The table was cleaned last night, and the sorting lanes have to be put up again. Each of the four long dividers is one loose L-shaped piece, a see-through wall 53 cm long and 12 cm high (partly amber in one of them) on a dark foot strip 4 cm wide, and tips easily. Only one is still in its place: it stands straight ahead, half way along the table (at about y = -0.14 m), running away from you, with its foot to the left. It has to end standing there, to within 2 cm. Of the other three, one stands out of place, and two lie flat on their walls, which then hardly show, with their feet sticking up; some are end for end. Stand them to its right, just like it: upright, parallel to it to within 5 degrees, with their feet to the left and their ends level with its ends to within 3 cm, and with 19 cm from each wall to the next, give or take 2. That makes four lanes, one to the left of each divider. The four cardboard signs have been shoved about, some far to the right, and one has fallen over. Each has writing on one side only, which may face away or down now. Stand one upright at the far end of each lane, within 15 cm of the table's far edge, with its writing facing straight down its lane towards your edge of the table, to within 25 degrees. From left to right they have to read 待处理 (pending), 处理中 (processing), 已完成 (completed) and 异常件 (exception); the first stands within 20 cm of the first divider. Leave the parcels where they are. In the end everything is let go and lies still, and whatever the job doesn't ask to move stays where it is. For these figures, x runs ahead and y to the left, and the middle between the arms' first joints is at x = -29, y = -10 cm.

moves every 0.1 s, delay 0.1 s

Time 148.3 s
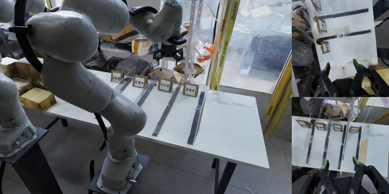C535 R530616482504592539599500490087e447541368 L418634557524597490463500407087e345540462

hold
hold
hold
hold
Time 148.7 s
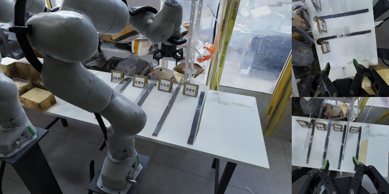C535 R530616482504592539599500490087e447541368 L418634557524597490463500407087e345540462

hold
hold
hold
hold
